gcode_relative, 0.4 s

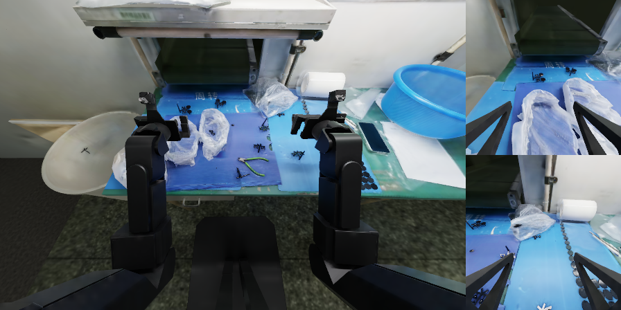R 551 -243 145, 93 -3 -37, -2 -100 4, 99. L 548 229 142, 93 1 -37, 1 -100 -1, 99. Base. Camera 219 23 469, 49 -1 -87, -1 -100 0

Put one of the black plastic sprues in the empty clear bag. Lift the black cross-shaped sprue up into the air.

T1 G91 G1 X-20.5 Y6.5 Z-13.4 A1.6 B4.1 C6.1 S44.0
T2 G91 G1 X-3.6 Y-19.6 Z-8.7 A1.3 B2.5 C-2.8 S43.9
M100 (base) 0.2 0.3 0.1
